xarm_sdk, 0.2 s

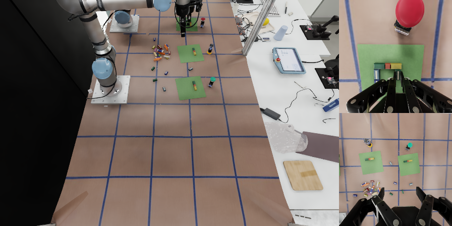R 489 -212 360, 9 -4 -100, 0 -100 4, 87. L 578 354 26, -1 0 -100, -3 -100 0, 15. Camera 416 -1107 1033, 0 47 -88, 100 1 0
right.set_servo_cartesian([489.2, -212.2, 359.8, 177.5, -4.9, 0.5])
right.set_gripper_position(847)
left.set_servo_cartesian([578.4, 354.1, 26.4, 179.9, 0.3, -1.5])
left.set_gripper_position(144)

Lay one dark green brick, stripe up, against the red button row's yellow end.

right.set_servo_cartesian([489.2, -212.2, 359.9, 177.5, -5.0, 0.5])
left.set_servo_cartesian([578.2, 353.1, 19.3, 180.0, 0.4, -1.6])
left.set_gripper_position(143)
